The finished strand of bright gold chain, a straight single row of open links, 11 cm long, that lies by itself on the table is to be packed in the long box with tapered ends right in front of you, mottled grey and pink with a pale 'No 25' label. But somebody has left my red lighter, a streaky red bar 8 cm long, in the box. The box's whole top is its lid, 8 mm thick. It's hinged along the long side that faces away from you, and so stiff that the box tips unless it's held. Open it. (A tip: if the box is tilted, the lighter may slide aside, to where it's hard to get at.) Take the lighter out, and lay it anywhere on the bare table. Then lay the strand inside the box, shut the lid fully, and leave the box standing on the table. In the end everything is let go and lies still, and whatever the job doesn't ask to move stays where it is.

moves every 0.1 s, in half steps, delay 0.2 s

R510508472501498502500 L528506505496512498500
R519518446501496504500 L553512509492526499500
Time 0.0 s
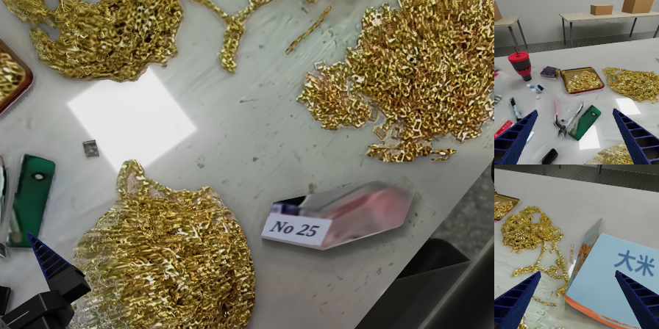C577 R528688387427557537543498590104e634662331 L424689266448527581584499555104e500655157

R519518449 L548514506492524499500
R519516452500496503500 L549518505492522497500
R521516442 L559518507489526496500
R521518450500498503500 L548516506490522498500
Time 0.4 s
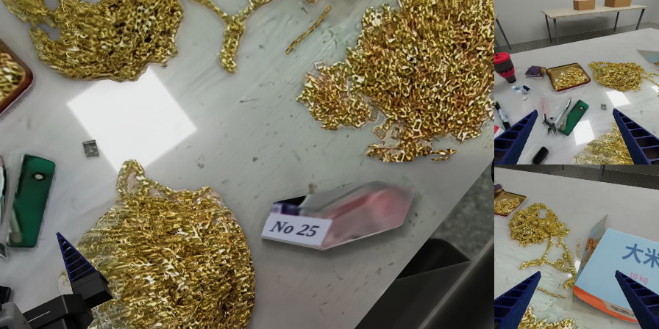C577 R531691378424555535541498591104e639663323 L434690268462531587592501540104e492643154

R516516449501496504500 L549514508493522498500
R523520441501496504500 L559516510492528497500
R518518447 L546514505492522497500
R519518449498496501500 L546516505492522499500
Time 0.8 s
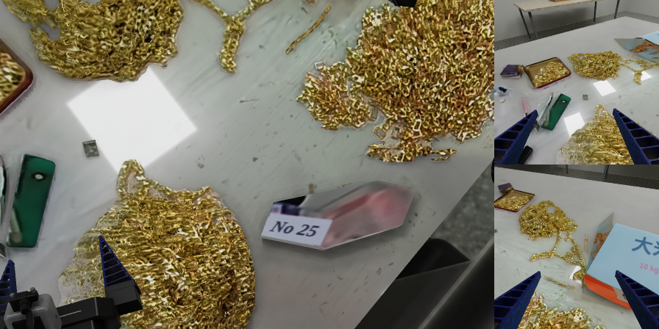C577 R536695367422553534539498592104e645663311 L446693270480537590598501522104e482628157

R521518439501494504500 L560518508490528498500
R519518449 L548512506492522499500
R519518449498498501500 L548514506492522499500
R520518440501496504500 L564518510490528498500
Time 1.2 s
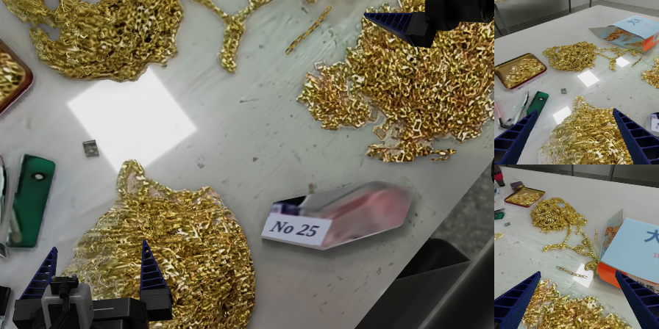C577 R540699356421552532537499593104e651660299 L456696271495543590600501505104e475619162

R519518449 L548512509494522500500
R521518450498496501500 L545512509494522502500
R520518440501494504500 L552518508490528506500
R519520449 L539512508491520505500
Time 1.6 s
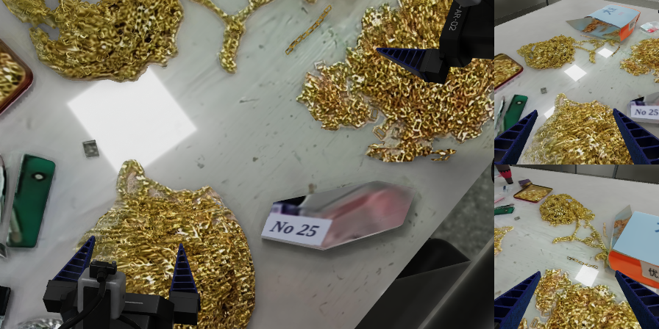C577 R543702346418549530534499594104e655654289 L467700273511548587599501487104e471616167

R521524450497498503500 L539512508491520505500
R522524443500496503500 L555520508490528506500
R522524452 L542512509494522505500
R520522453499492498500 L541512507494520505500
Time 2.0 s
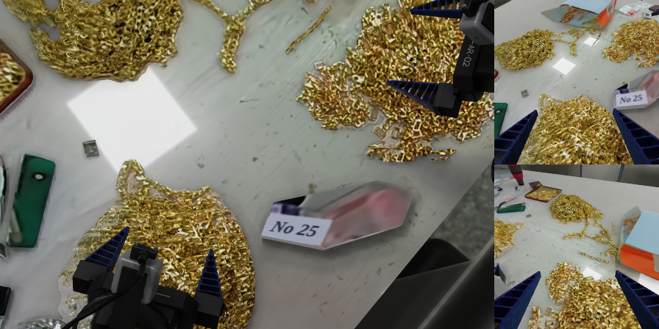C577 R547706335416547528532499595104e659646285 L477703274524556580595503469104e467615172

R522526443500486500500 L550520509491524505500
R524530448497488497500 L548514509493522504500
R522528446497486497500 L546516508491522505500
R523528441500482497500 L553520509490526506500
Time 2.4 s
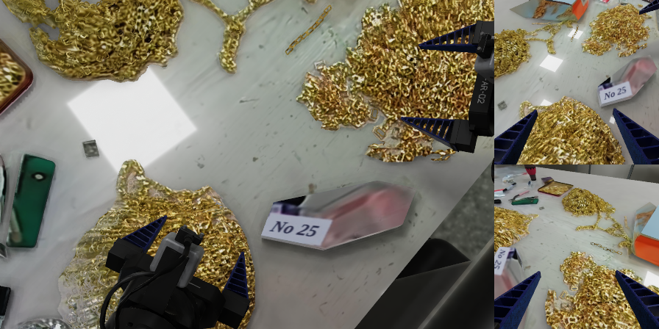C577 R551710325415547522525500597104e663638288 L486706276534560572589504455104e463614180

R522528449499486496500 L546516508493524504500
R521526450497486497500 L543516507491524505500
R523530441499484498500 L552522508490526506500
R519526452500486497500 L543516507492522507500e487494559
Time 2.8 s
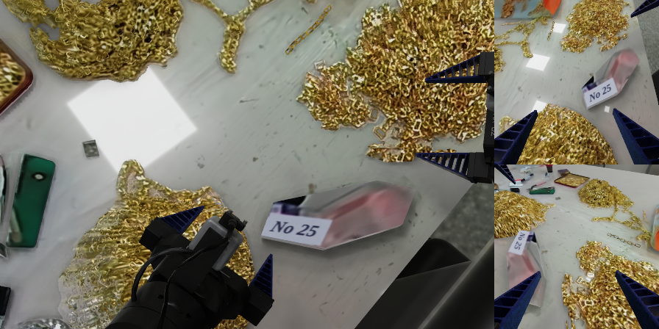C577 R555715315413548512514500599104e664633296 L497710277543566561580503440104e459613191

R519526452499486496500 L542518503492522507500
R517524453500484497500 L546518508492522507500
R519526455500486497500 L546516508493522504500
R509514474500492500500 L525508502496514501500
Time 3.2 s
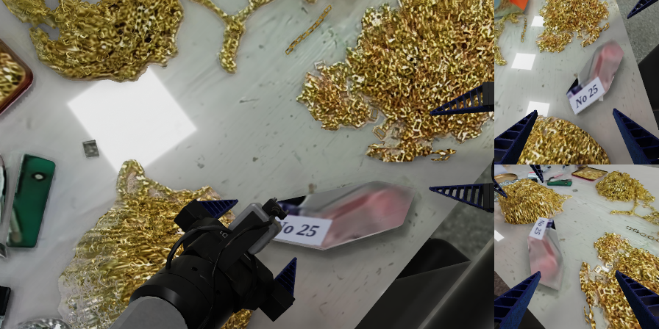C577 R559720304414550503503500600104e664632302 L506714279549572549569503427104e456612203

R507512478500494500500 L515508503497510503500
R509512477500492500500 L518508506497510503500
R512512477499492498500 L522508504497510503500
R508510482 L515508503497508503500
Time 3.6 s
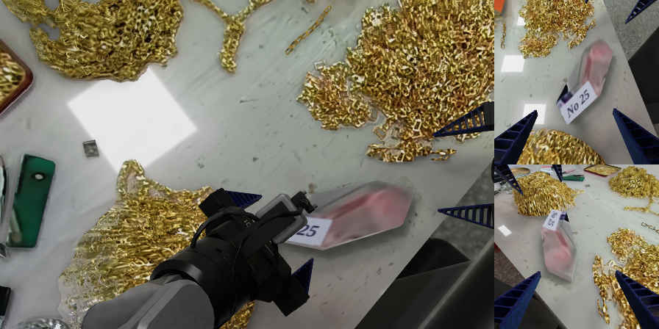C577 R561723298414550498497500600104e664633305 L512716279553574542561502421104e456613210

R505508485500496500500 L514506501496508501500
R504506486 L511506501497506503500
R504506489502496499500 L510504502498504501500e500514503
R504506489 L513504502498506501500e499518498
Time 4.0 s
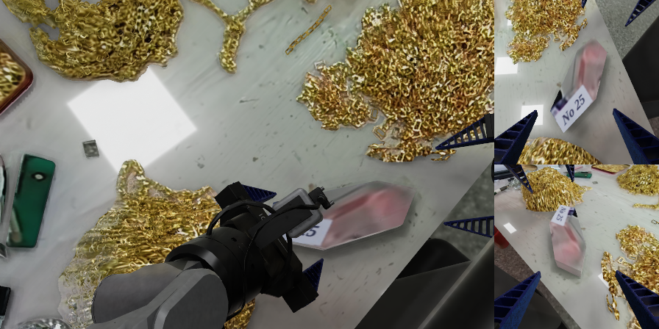C577 R562725295414551495494500600104e663633306 L515718280553576537557501418104e456614215

R505506488500496500500 L511504504497504500500
R505506490 L508502503
R503504497
hold
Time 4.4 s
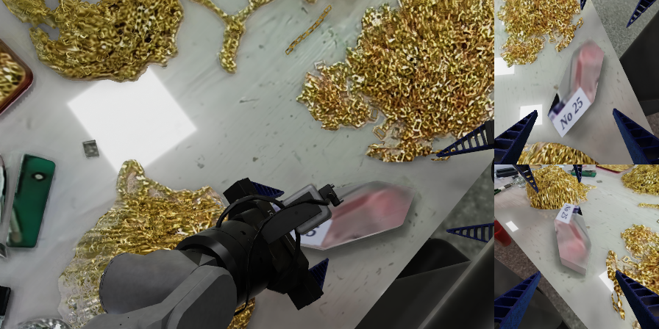C577 R563726293414551493492500600104e663634306 L517718280554577535554500416104e456616216

hold
hold
R480522496500500500485 L507510502
R461546492499500498485 L512518505500502500500
R455552491500500500492 L512520505
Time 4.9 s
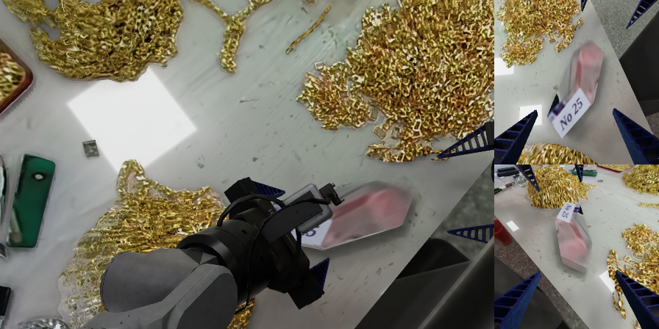C577 R562728293414551493492500600097e662637305 L517719280554576535554500416104e456617217

R458548494502500499495 L512522508
R465544496502500499495 L515524505e501534502
R469536498 L512520505e499540490
R485522497 L505510503
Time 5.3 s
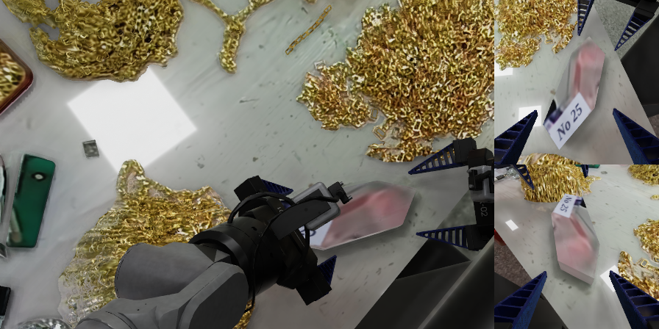C577 R553737291415552494493500600085e659648301 L521724282554577534553500415104e456620221

R492510497 L508512506
R493510498 L511518506
R490510498 L514518504e504542486
R494506500 L507512502e502544472
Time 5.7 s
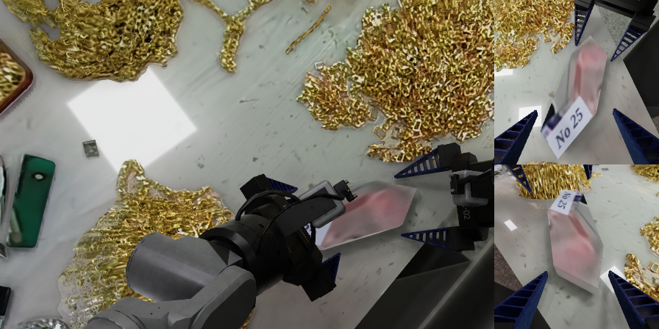C577 R551741291415552494492500600084e656653300 L522727283555577534553500415104e457625220

R499502498 L505506506
R499502498 L504508505501500502500
L507510502e505528490
R496502498 L508510503e505532485
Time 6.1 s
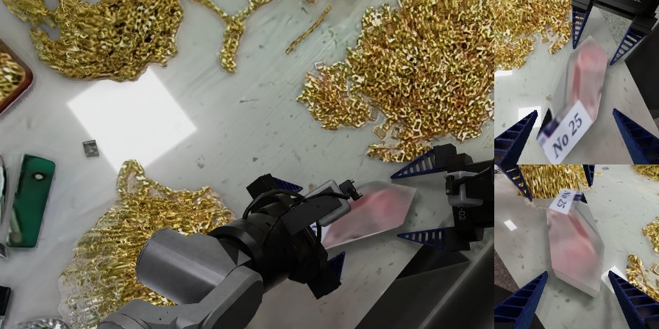C577 R550742291415552494492500600084e656654300 L524729284554577534553500415104e457631218

R497504500 L508510506
L507510505
R499500498500500500460 L503506500
R499500498498500501460
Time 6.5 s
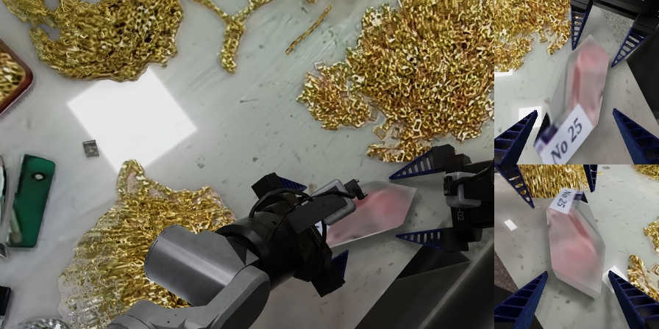C577 R550742291415552493492500600084e655654300 L525731284554577534553500415104e458635217

R500500500498500501460
R498500501500500500460
R500500500500500500460
R500500500500500500460
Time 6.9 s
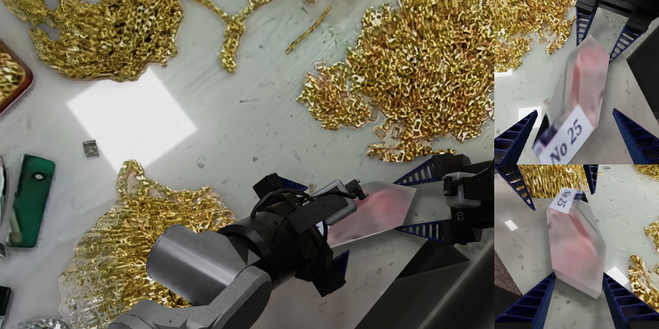C577 R549742291415551493492500600061e655654300 L525731284554577534553500415104e458636218

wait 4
L507512505
L512524508
L512520508
L507516505
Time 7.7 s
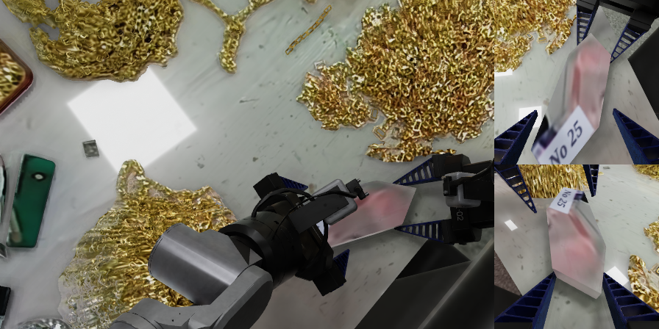C577 R549742291415551493492500600061e655654300 L527734285554577534553500415104e459638218

L507514505e509526495
L507512502e506524492
L504506502
L501502502500502500460
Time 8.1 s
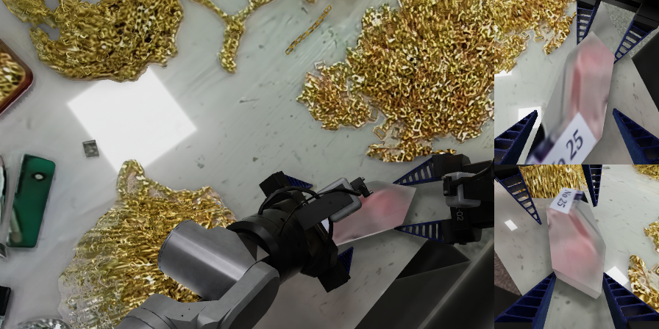C577 R549742291415551493492500600061e655654300 L528737286554577534553500415104e460641219

L501500502500502500460
L500500500500500500460
L500500500500500500460
L500500500500500500460
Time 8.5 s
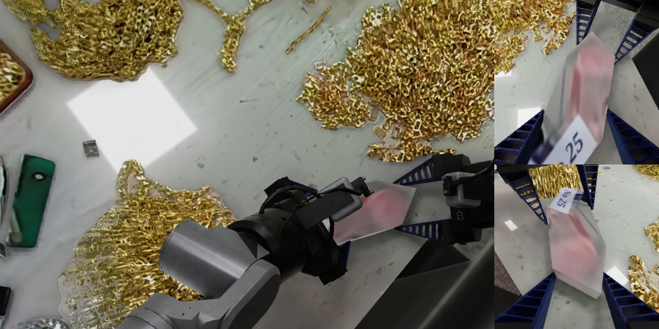C577 R549742291415551493492500600061e655654300 L528737286554577534553500415084e460642219

L500500500500500500460
L500498500492500499490
L500496500483500496490
L500494503478500496490
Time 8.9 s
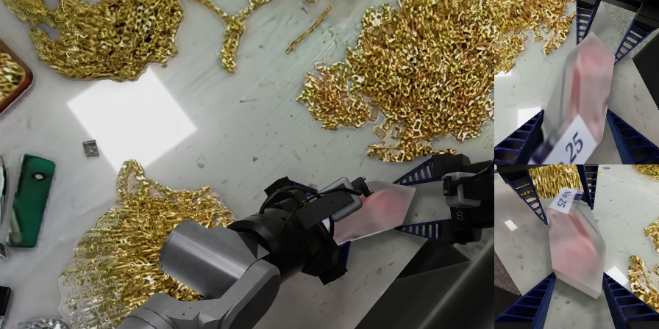C577 R549742291415551493492500600061e655654300 L528737286555577532553498415084e461642220

L500492503475500495490
L500492503473500494490
L498492504473500494490
L498494504478500496490
